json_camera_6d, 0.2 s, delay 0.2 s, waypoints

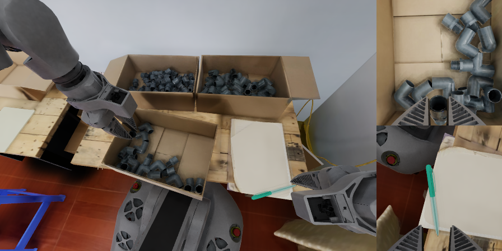R 281 164 411, 9 30 95, -12 -94 31, 34. L -182 22 516, 15 48 87, -30 86 -42, 22. Base. Camera 571, -8 -49 -87
{"right": {"position": [0.281, 0.164, 0.411], "rotation": [-0.988, 0.144, 0.053, -0.121, -0.944, 0.307], "gripper": 0.034}, "left": {"position": [-0.182, 0.022, 0.516], "rotation": [0.942, 0.197, -0.272, -0.300, 0.856, -0.421], "gripper": 0.022}, "base": [0.000, 0.000, 0.000]}

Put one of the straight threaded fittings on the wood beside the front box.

{"right": {"position": [0.281, 0.163, 0.411], "rotation": [-0.989, 0.139, 0.053, -0.116, -0.944, 0.308], "gripper": 0.034}, "left": {"position": [-0.219, -0.047, 0.497], "rotation": [0.950, 0.219, -0.220, -0.290, 0.882, -0.371], "gripper": 0.016}, "base": [0.000, 0.000, 0.001]}
